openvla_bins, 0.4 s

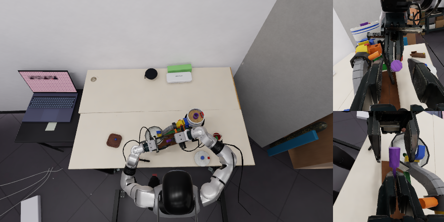R 34 161 936, -79 31 52, -26 -95 17, 4. L 9 164 914, 96 -27 10, 28 94 -19, 36. Camera 1116, -1 -44 -90

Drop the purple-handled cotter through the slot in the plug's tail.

128 128 128 128 128 128 0 128 128 128 128 128 128 9
